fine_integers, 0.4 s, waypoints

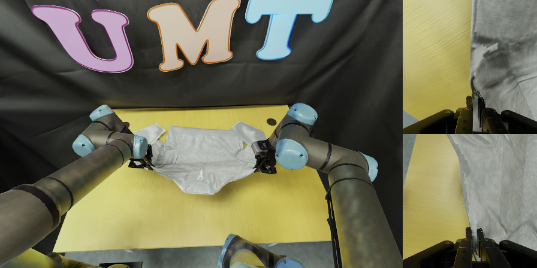R 366 -267 204, -4 20 -98, 98 18 -1, 9. L 428 184 134, -26 -45 -86, 87 -49 0, 9. Camera 15 -21 901, 61 -3 -79, -4 -100 1
36619,-26682,20365,-19083,-22775,-1951,865,42750,18436,13359,24115,14059,-6742,923

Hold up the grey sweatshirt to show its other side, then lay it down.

28547,-26672,13354,-18569,-23589,-885,0,36248,18153,8490,26392,13141,-4950,22
